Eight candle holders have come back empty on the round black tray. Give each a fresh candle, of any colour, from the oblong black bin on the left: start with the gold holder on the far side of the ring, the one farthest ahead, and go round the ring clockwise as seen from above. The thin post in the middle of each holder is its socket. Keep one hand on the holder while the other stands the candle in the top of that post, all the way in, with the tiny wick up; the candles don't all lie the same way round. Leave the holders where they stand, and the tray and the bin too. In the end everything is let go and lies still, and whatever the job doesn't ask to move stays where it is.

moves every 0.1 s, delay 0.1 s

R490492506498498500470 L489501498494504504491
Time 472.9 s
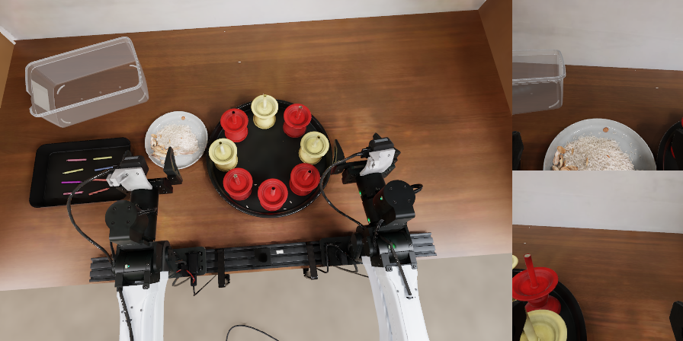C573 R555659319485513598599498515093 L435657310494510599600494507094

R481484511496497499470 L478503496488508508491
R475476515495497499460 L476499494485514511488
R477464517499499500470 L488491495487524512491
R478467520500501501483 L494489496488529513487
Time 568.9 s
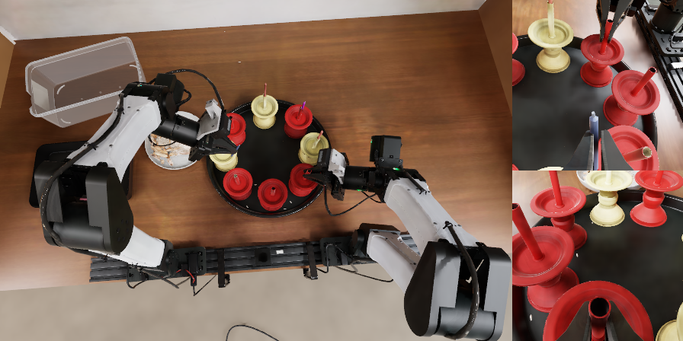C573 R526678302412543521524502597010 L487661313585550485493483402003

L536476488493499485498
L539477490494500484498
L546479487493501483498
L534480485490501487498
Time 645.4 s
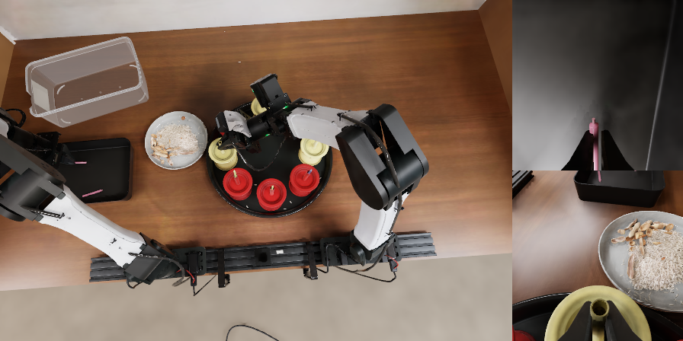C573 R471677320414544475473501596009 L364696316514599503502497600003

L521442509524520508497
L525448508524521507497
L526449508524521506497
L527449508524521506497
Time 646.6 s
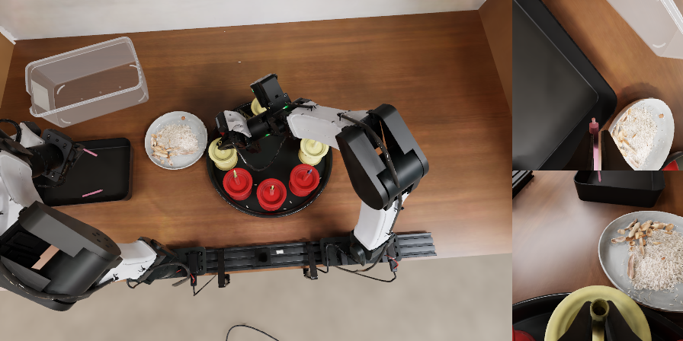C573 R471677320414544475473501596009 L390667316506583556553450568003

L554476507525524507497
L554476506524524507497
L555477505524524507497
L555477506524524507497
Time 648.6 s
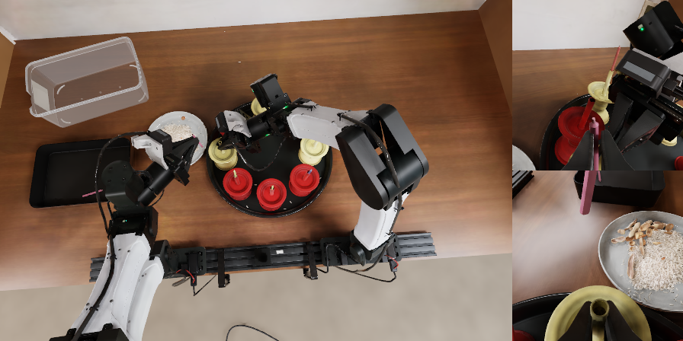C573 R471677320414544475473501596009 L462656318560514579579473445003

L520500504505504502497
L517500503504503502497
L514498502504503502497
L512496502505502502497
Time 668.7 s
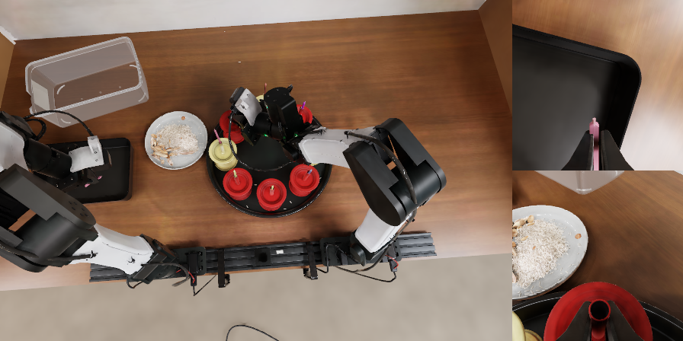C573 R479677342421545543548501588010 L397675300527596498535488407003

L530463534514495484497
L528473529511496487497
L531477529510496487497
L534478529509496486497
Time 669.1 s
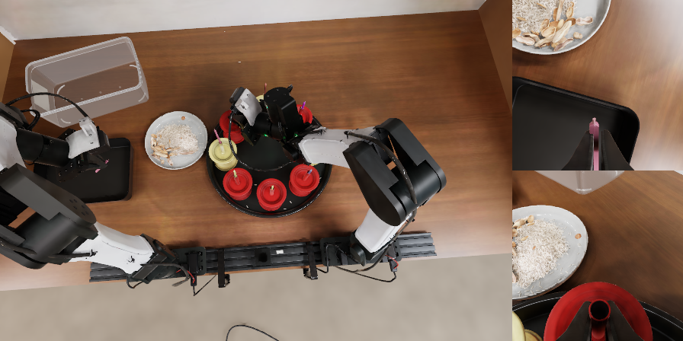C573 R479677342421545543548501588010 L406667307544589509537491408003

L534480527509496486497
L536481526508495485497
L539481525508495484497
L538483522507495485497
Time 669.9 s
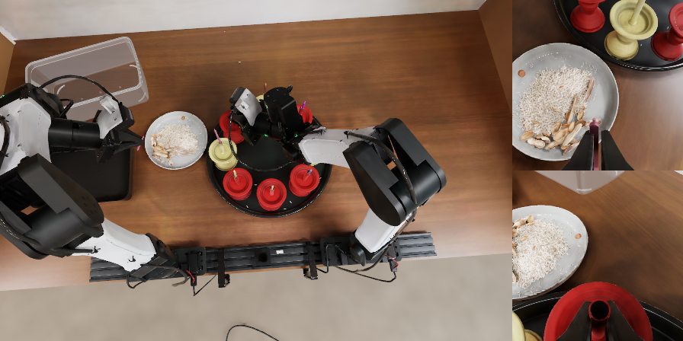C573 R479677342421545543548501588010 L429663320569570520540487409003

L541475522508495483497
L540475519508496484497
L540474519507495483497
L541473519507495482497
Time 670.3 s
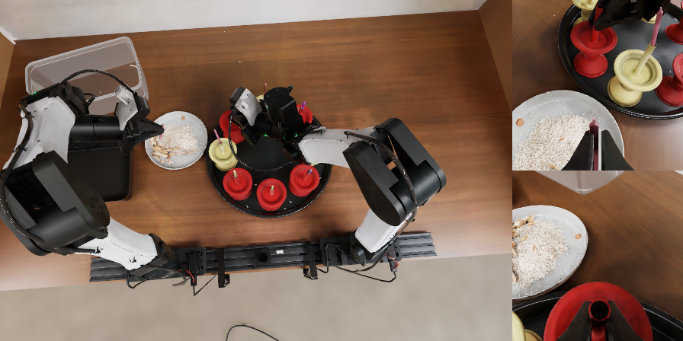C573 R479677342421545543548501588010 L441662328578557527541487410003

L539472517505496482497
L541473515503496480497
L541474516503496479497
L540475511500496479497
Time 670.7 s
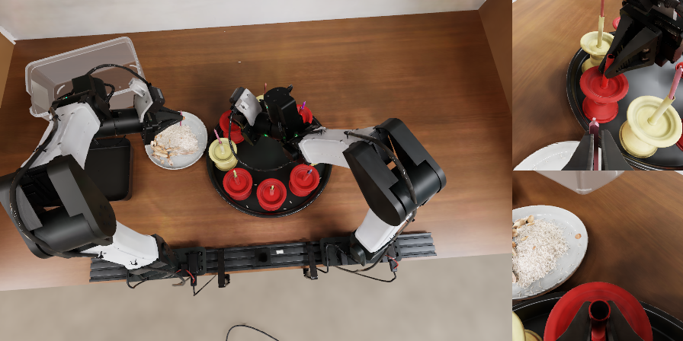C573 R479677342421545543548501588010 L452661336584542535542492410003

L541478507496497479497
L541481506494497479497
L539485504490498480497
L526489498484498484497
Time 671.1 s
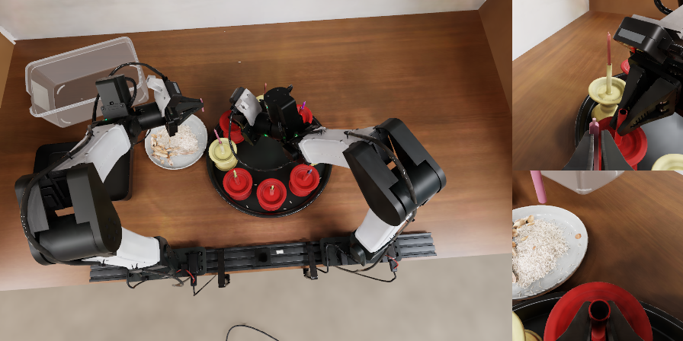C573 R479677342421545543548501588010 L465658343588522541542500409003

L520494498484498488497
L519497501490498492497
L520498502493498494497
L516499503494497496497
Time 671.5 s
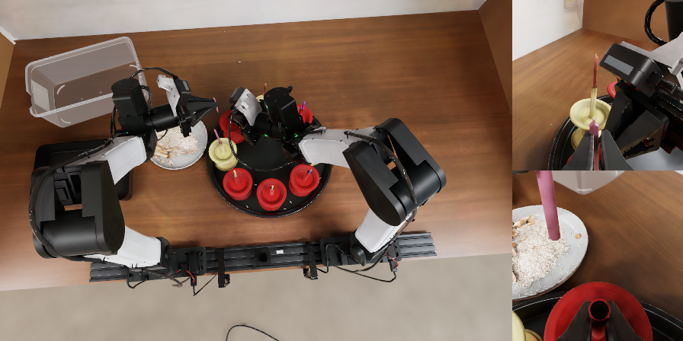C573 R479677342421544542548501588010 L473658342591514539541487410003

L512498506496496497497
L510497507498496498497
L509497507499496498497
L508496507500496499497
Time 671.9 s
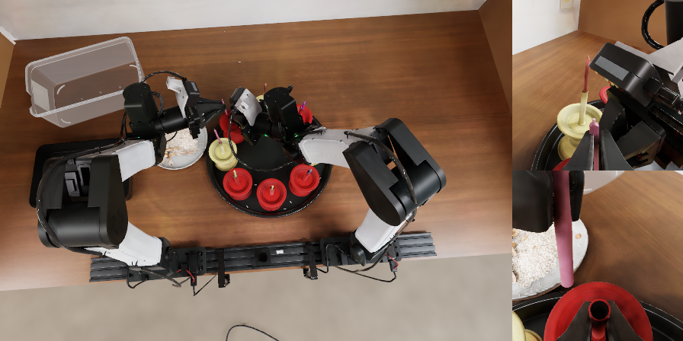C573 R479677342421544542548501588010 L477659341592512538540482410003

L508496507500496499497
L507494507501496499497
L505494507501496499497
L502493507501497500497
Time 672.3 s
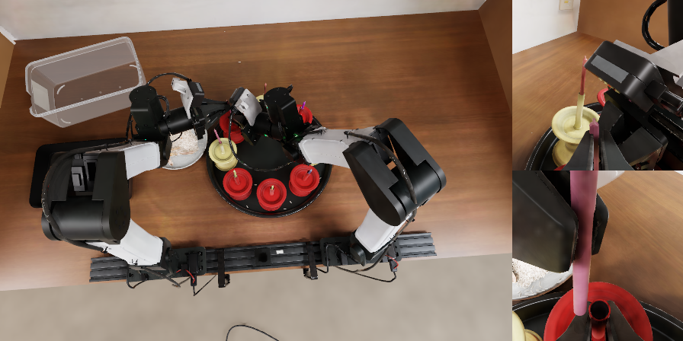C573 R479677342421544542548501588010 L480660342592511539540480410003

L501493507502497500497
L500491507503497501497
L500491507503497501497
L500491507503497501497
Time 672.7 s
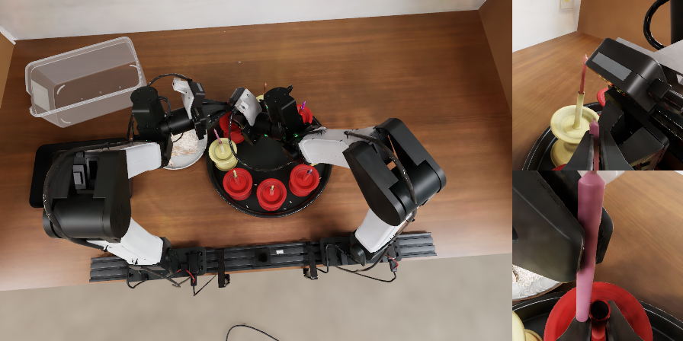C573 R479677342421544542548501588010 L480661342591511539540479411003

L501490506503497501497
L501490505503498500497
L500490504503499500497
L500491503503500500497
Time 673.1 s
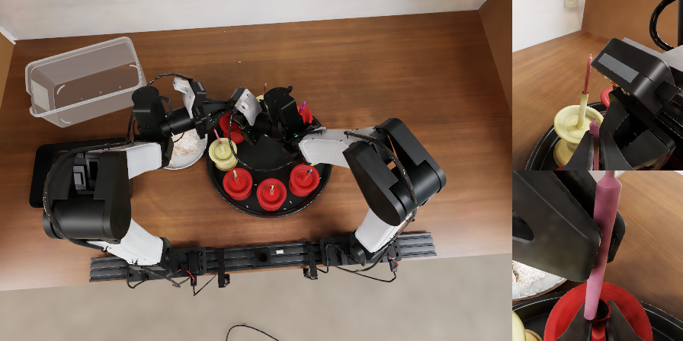C573 R479677342421544542548501588010 L480661343590512541543479412003

L500491503503500500497
L500494502
hold
hold
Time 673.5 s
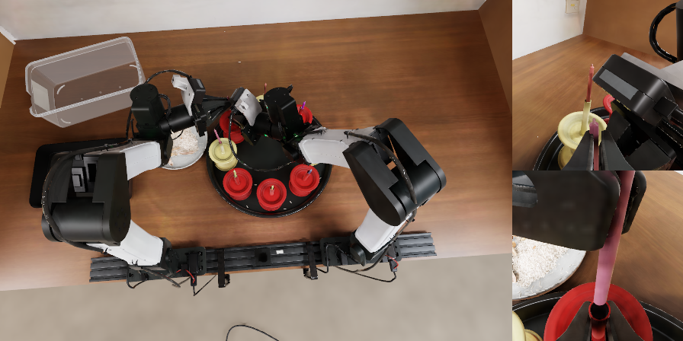C573 R479677342421544542548501588010 L480659343590511542543481412003

hold
L500503499498500500497
L499506499497500500497
L499507500497500500497
L500508500
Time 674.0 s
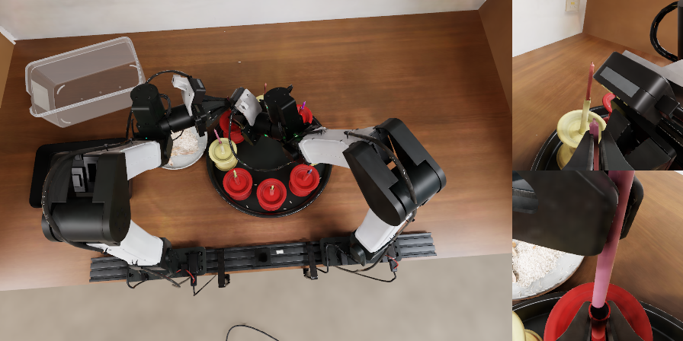C573 R479677342421544542548501588010 L480659343590511541543480412003

L500510500497500500497
L499511500496500500497
L499513500496500500497
L499514500495500500497
L499514500495500500497
L499512500496500500497
L499511500496500500497
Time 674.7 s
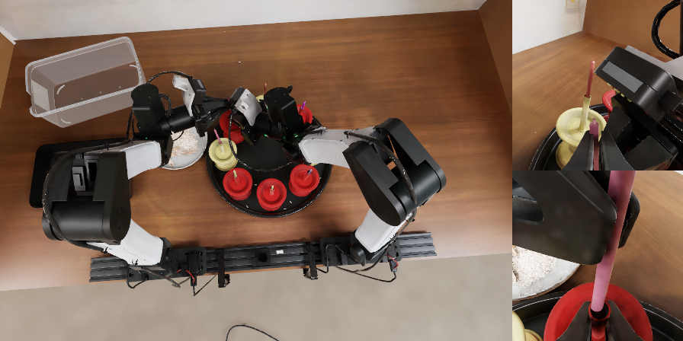C573 R479677342421544542548501588010 L480660343590512541543479412003

L499511500496500500497
L499511500497500500497
L499508500
L500505500
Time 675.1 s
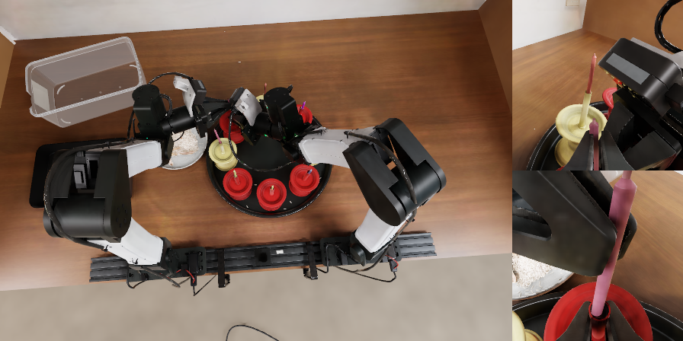C573 R479677342421544542548501588010 L480661343590513541543477413003

L500505499
L500500500500500500497
L500500500500500500497
hold
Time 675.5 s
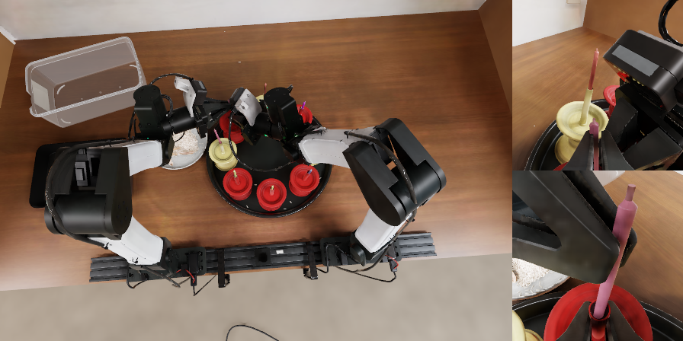C573 R479677342421544542548501588010 L480663344590513541543476413003

hold
L500499500502500501497
L499499500504500502497
L499500500506501503497
L499500500507501503497
L499501500506501503497
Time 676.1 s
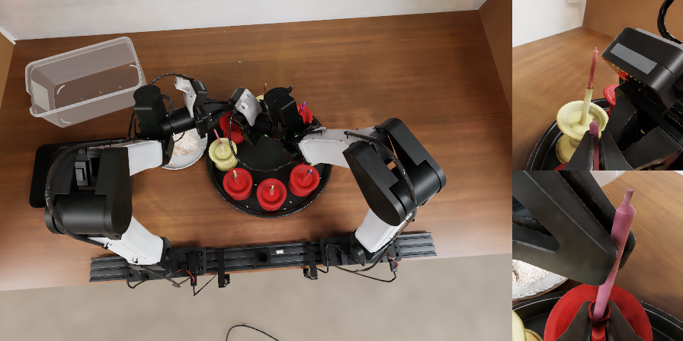C573 R479677342421544542548501588010 L480663344590513541543478412003

L500502500504500502497
L501503499506501504497
L503505497509502506497
L503506496512503508497
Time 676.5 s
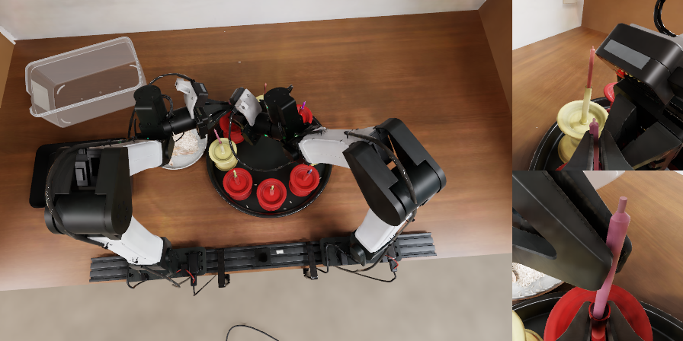C573 R479677342421544542548500588010 L480663343591514540542483411003

L502506497510502507497
L502506498507501505497
L501507499503500503497
L501507500
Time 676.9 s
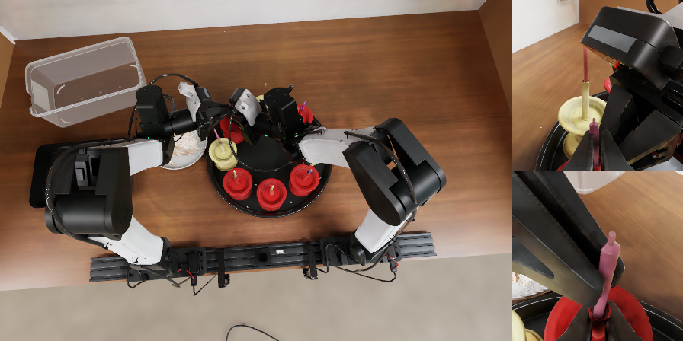C573 R479677342421544542547500588010 L481665342591516538540492409003

L501506500
L500504500
L500504500
L500504500
L500504500
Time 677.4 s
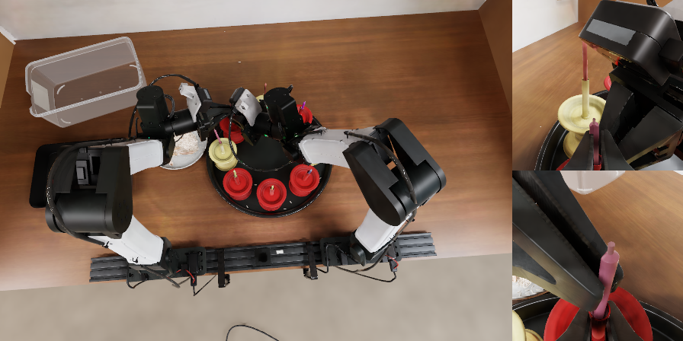C573 R479677342421544542547500588010 L481666342591516538540492409003

L500503500
L500503500
L500503500
L500503500
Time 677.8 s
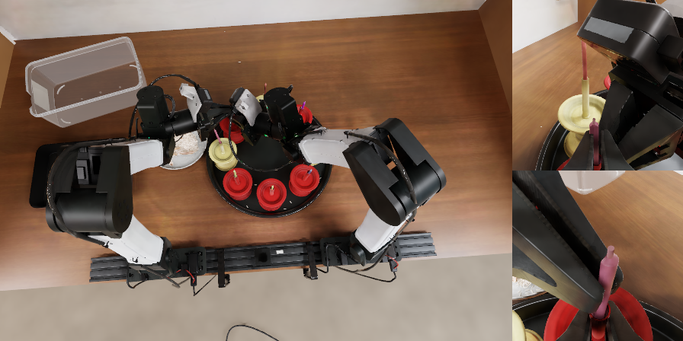C573 R479677342421544542547500588010 L481666342591516538539493408003

L500503500
L500502500
hold
hold
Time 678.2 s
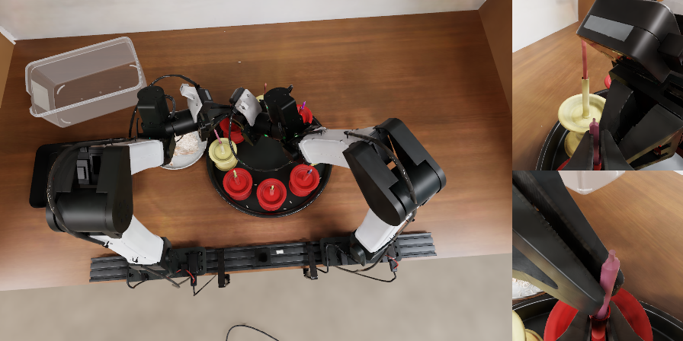C573 R479677342421544542547500588010 L481666342591517538540494408003

hold
hold
L499499499500500500514
L499498499500500500510
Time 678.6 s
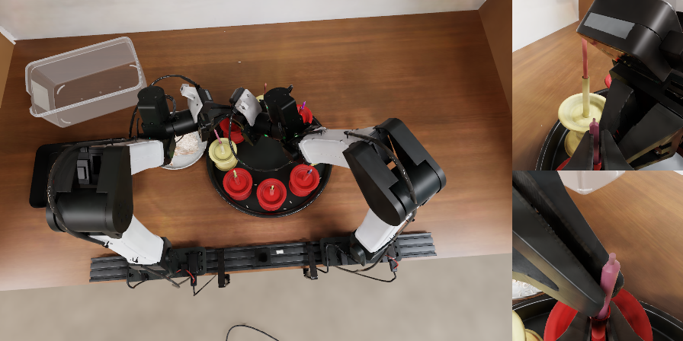C573 R479677342421544542547500588010 L481666342591517539540493409005

R500500500499501500508 L489490496500501500507
L479482491
R500500500499501500514 L472468491505503498508
L469456493510505497508
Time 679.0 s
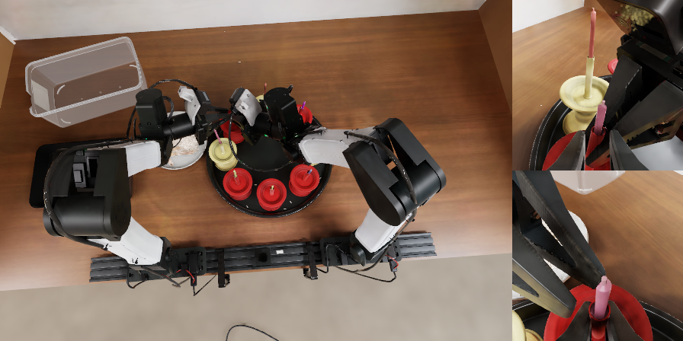C573 R479678342421545542548501588013 L477669341589523541544486411016

R499493501502500501511 L469453494511506497514
R496479504505499504500 L469449497513507497510
R501475501505499503506 L469445499516507497514
R507471498505499503500 L469444499518508498510
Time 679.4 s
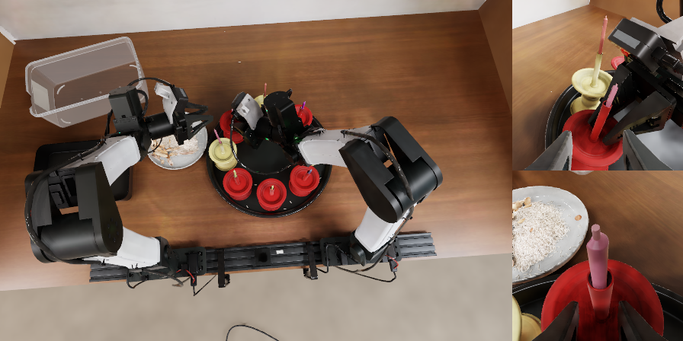C573 R480683341423550541549503587028 L466664339588525541546479414033

R514459494505499504500 L480452500519507498505
R517447493507499504500 L490459503523507498500
R509449496508498505500 L498468500518506497500
R504444496509496506500 L498471500513505496500
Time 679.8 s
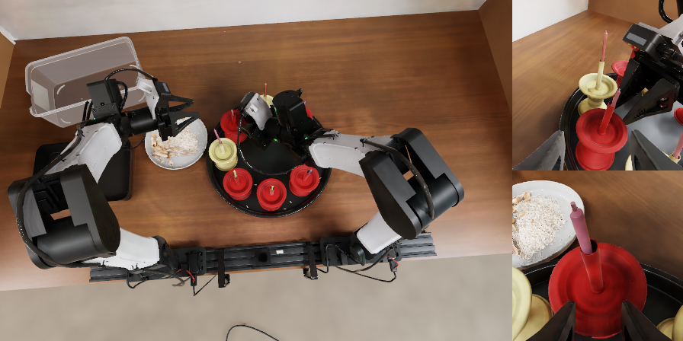C573 R487678339426552542552505585031 L460658339589524540543485411040

R505445493507495504500 L498472500510504496500
R507437493508495505500 L498473500509504496500
R509428496512496507500 L499477499507503496500
R512426498513496508500 L500483498505503497500
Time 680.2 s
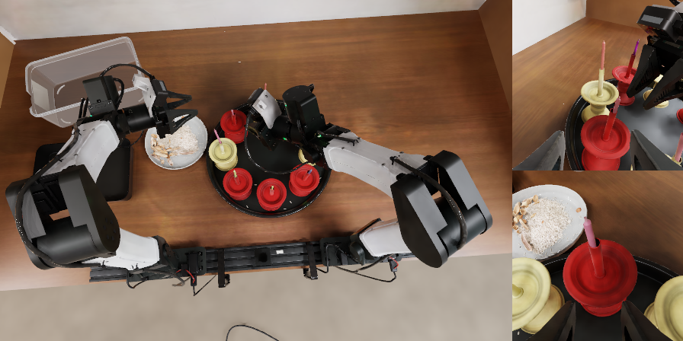C573 R492671335427555541553507585031 L459654339590520539541491409040

R511430500513496507500 L501489498503502497500
R518438500513497507500 L501495499
R524445499513498507500
R528451497512498507500 L500502499
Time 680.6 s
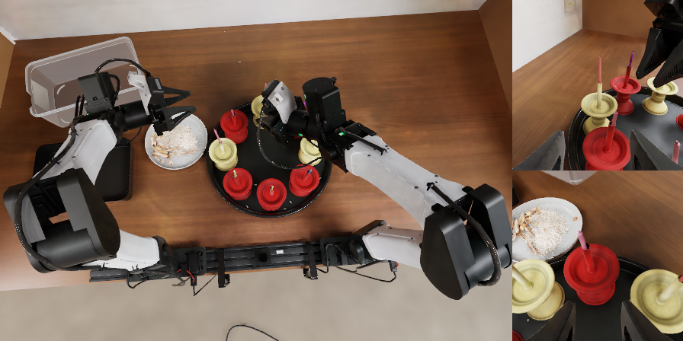C573 R500660335427552544555506583031 L459650339591516538539495408040

R530459493511498506500 L500504499
R532468490510497505500 L500504499
R533472488509497504500 L500504499
R533472488510497504500 L500504499
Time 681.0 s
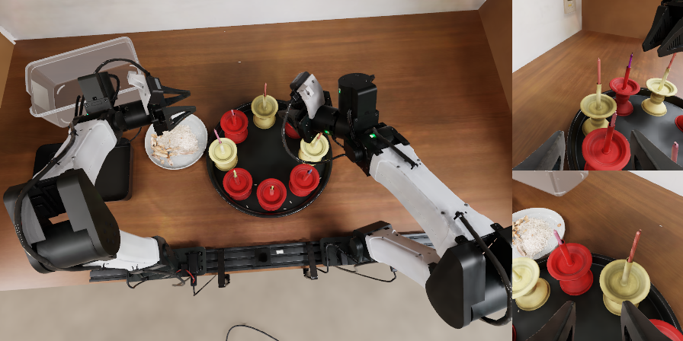C573 R514653335429548551560506579031 L459650339591516538539495408040

R533471488511497504500 L500504499
R530472488511496504500 L500504499
R517474489510494503500 L500503500
R511475490510493502500
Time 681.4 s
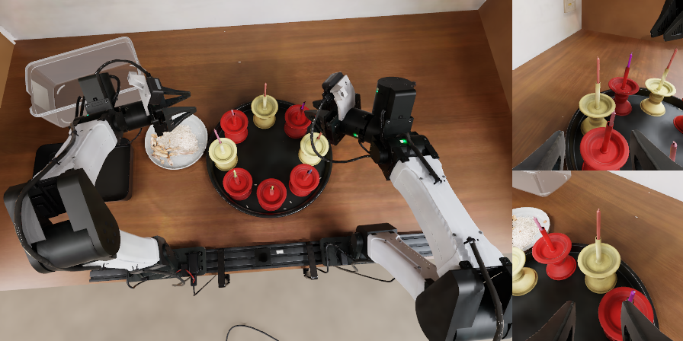C573 R528651334431546556565507575031 L459650339591516538539493408040

R510476491510494502500
R512473493512495502500
R509472494512495502500
R505473494512494501500
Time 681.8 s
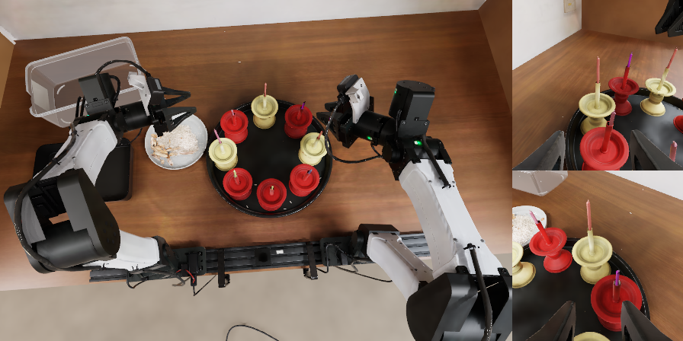C573 R535650332431546556566508575031 L459650339591516538539493408040

R503474495511494501500
R502473496512494500500
R503472497512495500500
R503471497512495500500
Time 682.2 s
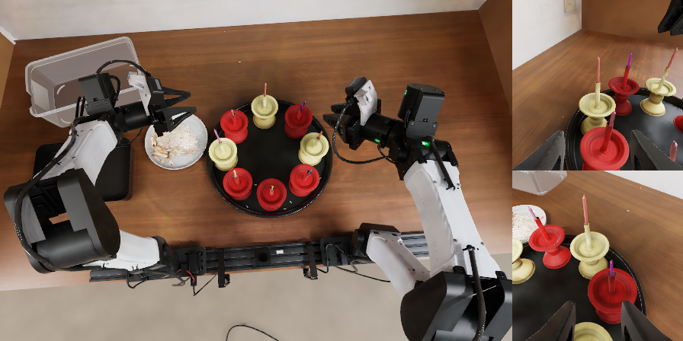C573 R538651331431545556566509574031 L459650339591516538539493408040

R503469498512495500500
R499468499513495500500
R497467501514495500500
R496468501513495500500
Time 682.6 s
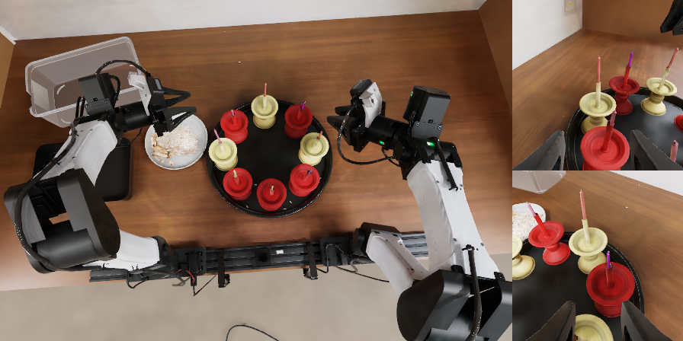C573 R540651330431545556566510574031 L459651339591516538539493408040

R496468501513495500500
R496469502513495500500
R496469502513495499500
R497474501511496499500
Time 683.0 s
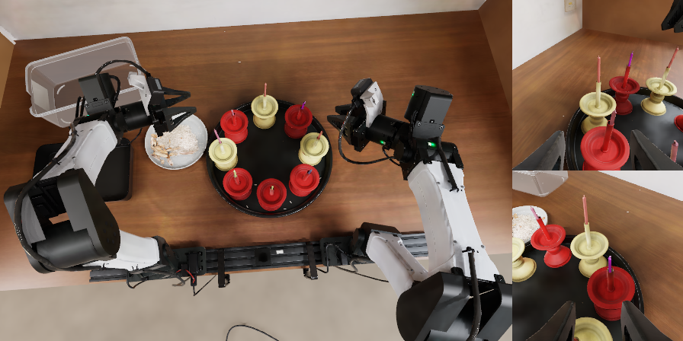C573 R540649330430543557565508575031 L459651339591516538539493408040

R498483501507497500500
R499493500503499500500
R500498501
hold
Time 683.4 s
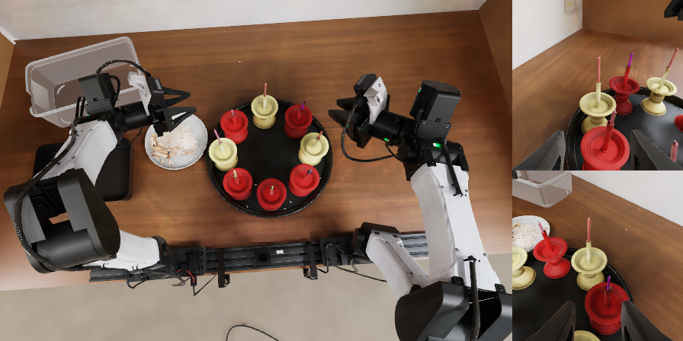C573 R539643330428538558563502578031 L459651339591516538539493408040

hold
hold
hold
hold
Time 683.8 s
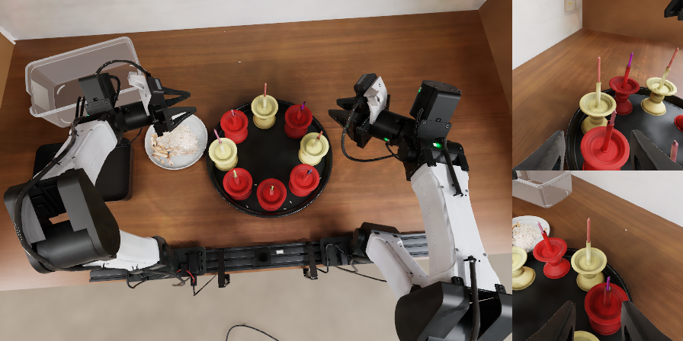C573 R539643331428538558563502578031 L459651339591516538539493408040

hold
hold
hold
hold
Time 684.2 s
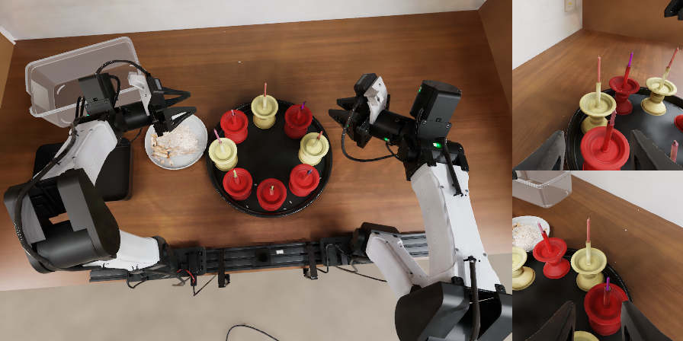C573 R539643331428538558563501578031 L459651339591516538539493408040

hold
hold
hold
hold
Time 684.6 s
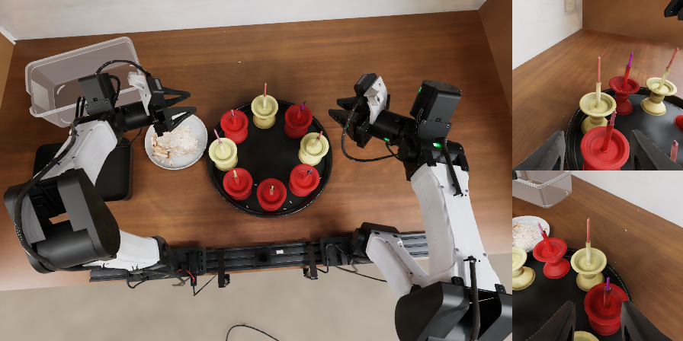C573 R539643331428538558563501578031 L459651339591516538539493408040

done
